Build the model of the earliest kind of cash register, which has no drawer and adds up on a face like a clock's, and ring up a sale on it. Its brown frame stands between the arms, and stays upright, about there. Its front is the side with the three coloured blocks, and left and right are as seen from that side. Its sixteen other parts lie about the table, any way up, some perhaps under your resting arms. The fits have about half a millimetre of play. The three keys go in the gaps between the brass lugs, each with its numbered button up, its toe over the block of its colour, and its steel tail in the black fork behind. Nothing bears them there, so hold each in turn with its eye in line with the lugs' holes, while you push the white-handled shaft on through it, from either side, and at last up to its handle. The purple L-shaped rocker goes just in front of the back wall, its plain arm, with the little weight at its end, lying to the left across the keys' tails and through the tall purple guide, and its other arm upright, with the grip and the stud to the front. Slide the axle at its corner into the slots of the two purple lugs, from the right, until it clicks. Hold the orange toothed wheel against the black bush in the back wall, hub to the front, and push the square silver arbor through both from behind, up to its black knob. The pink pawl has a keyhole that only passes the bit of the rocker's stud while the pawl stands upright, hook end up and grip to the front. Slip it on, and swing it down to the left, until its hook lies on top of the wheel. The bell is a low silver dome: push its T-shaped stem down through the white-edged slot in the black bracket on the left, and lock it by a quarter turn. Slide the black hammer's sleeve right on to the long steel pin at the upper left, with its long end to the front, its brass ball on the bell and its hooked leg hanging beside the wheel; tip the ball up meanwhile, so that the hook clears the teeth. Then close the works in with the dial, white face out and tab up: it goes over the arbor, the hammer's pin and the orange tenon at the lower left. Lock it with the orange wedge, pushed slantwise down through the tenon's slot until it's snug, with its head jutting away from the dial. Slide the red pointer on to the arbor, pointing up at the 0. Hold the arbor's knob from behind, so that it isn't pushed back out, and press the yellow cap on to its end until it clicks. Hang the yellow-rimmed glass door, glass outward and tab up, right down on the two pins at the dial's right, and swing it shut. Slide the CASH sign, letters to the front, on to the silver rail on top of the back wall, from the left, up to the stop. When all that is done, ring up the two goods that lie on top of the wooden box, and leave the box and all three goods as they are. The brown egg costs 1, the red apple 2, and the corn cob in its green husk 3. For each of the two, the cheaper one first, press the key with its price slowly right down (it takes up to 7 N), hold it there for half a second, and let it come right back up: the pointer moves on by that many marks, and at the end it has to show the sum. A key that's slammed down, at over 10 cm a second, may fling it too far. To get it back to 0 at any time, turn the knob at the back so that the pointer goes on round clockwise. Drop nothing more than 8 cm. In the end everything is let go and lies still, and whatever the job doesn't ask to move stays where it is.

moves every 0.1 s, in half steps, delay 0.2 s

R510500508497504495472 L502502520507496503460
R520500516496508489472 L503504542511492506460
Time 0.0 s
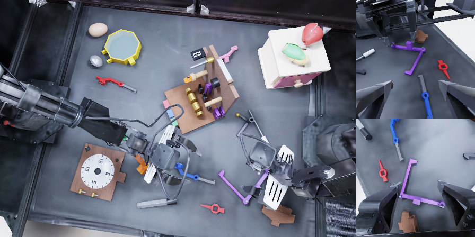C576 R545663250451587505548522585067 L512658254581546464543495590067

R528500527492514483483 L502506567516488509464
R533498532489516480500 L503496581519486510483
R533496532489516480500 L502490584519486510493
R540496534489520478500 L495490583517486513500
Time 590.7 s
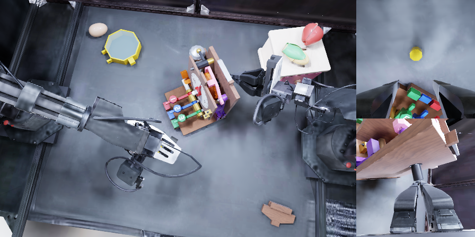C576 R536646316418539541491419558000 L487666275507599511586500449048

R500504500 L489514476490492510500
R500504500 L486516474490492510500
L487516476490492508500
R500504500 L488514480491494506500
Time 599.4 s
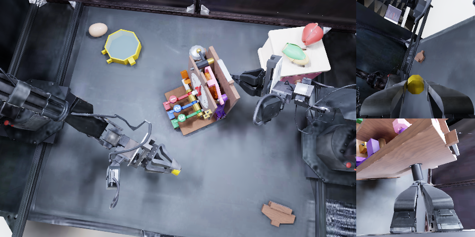C576 R536646316418539541491419558000 L500649252584521450537410525022

R500504500 L462456477461518488490
R502504500 L459456480461520490490
R500502500 L457456483461520490490
R500504500 L454456487461522492490
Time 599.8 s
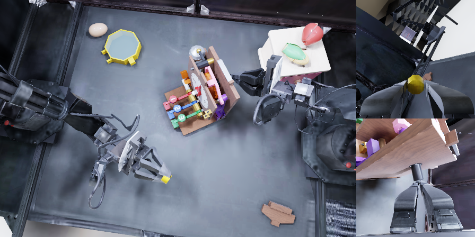C576 R536646316418539541491419558000 L494641247579501439533415542022

R500504500 L451460490462522494490
L449458493462524494490
R500504500 L448460495460524496490
R502506500 L465474497475516497490
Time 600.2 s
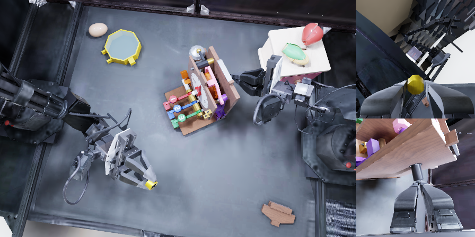C576 R536646316418539541491419558000 L485632244570481431535425556022

L484490501488508501490
L496504501497504503490
R500504500 L498504502
R500504500 L501504504
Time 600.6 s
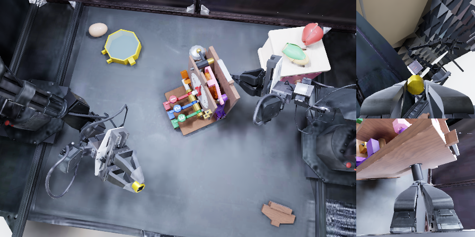C576 R536646316418539541491419558000 L480628243564471429538431562022

L501502504
hold
R500504500
R500504498
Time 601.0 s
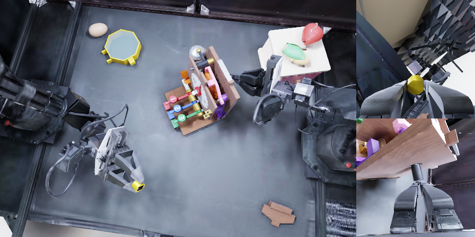C576 R536646316418539541491419558000 L480628243563471428539432562022

R500504500
R500504498
R500504498
R502506498
R500504500
R500504500 L504502509497494503490
R500504500 L511506520493488504490
L518512537488478509490
R502506500 L523514548482472512490
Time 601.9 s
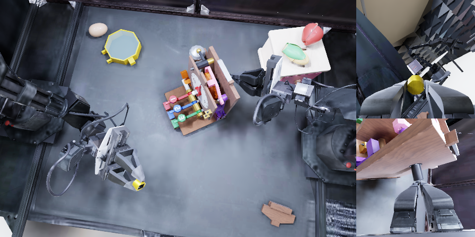C576 R536646316418539541491419558000 L480628244565471430538433564022

R500504500 L526516554480470512490
R502504498 L526518554480470512490
L526518554480470512490
R500504500 L524516554480468512490
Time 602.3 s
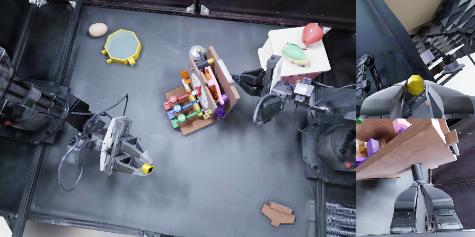C576 R536646316418539541491419558000 L485631254578469446531443577022

R502506500 L524516554480468512490
R500504500 L524518554483468514490
L526518556483468514490
R502504500 L528518555483468514490
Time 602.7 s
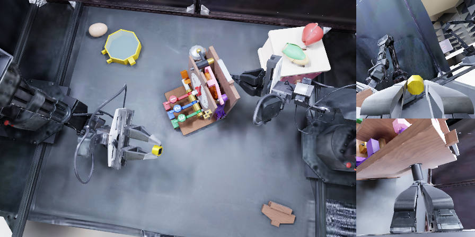C576 R536646316418539541491419558000 L490634265589470467518456588022

R502506500 L528516553480468512490
R502506498 L529516551480468512490
R500504500 L531514550480468511490
R500504500 L531514549480470511490
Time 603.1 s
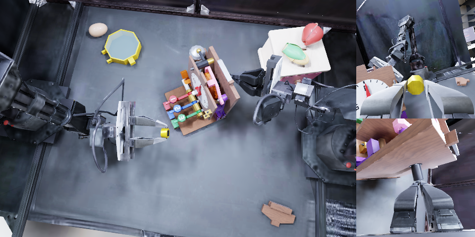C576 R536646316418539541491419558000 L495638276597477489503468595022

R502506500 L531512550480470511490
R502506500 L531512550480470512490
L531508550480468511490
R500504498 L531502549481470508490
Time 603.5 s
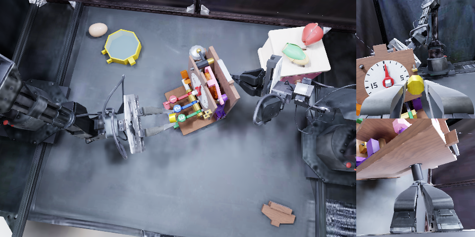C576 R536646316418539541491419558000 L499642287598485511486479597022

R500504500 L525494531486480503490
R500504500 L522492524490484502490
R500504500 L520488524490486502490
R502506500 L519488522492486502490
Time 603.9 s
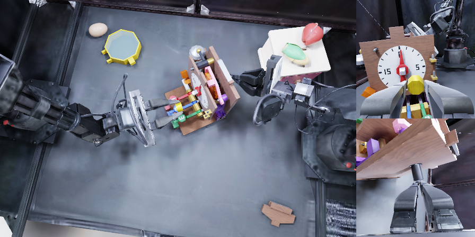C576 R536646316418539541491419558000 L503646295596494528471487595022

R502506500 L516484519494488499490
R502506500 L517482513494490499490
R500504500 L516480507495494497490
R500504498 L514480509495494497490
